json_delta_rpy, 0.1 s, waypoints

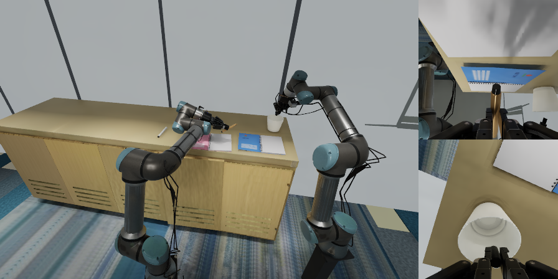R 640 -342 150, 43 6 -90, -8 100 3, 15. L 529 42 120, -24 -89 -39, 97 -26 0, 12. Camera -566 325 719, 84 -13 -52, -15 -99 1

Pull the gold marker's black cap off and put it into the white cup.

{"right": {"position": {"x": 8.8, "y": -6.4, "z": -15.3}, "rotation": {"roll": -1.5, "pitch": 0.1, "yaw": 0.2}, "grip": 0.00}, "left": {"position": {"x": -0.1, "y": 0.1, "z": 0.2}, "rotation": {"roll": 0.4, "pitch": 0.1, "yaw": 0.0}, "grip": 0.00}}
